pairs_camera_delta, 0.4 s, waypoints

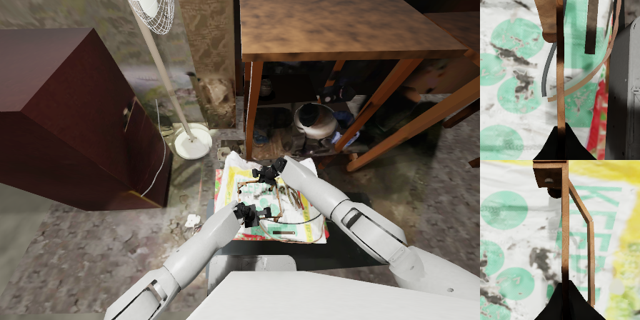R 118 125 979, -46 48 75, -8 -86 51, 4. L 90 305 878, 47 43 77, 7 85 -52, 4. Base. Camera 1072, -1 -51 -86

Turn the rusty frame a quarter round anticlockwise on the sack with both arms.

R: position x=-36 y=-2 z=+1 rotation rx=+0.1 ry=-8.2 rz=-13.4 grip=-4 | L: position x=+21 y=-2 z=+1 rotation rx=+0.1 ry=-8.1 rz=-13.4 grip=-4 | base forward=+0 left=+0 turn_left=+0.0
